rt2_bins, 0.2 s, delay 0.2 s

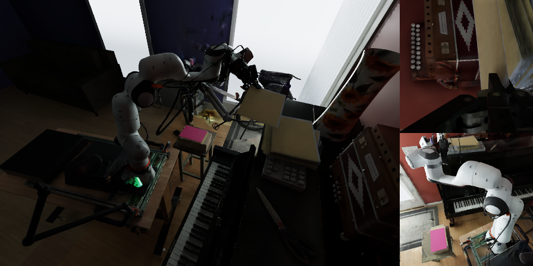R 172 -604 708, -80 -59 -14, 11 9 -99, 4. Camera -556 -518 1102, 69 17 -70, 23 -97 0

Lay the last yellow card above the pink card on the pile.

0 118 114 129 128 128 129 255
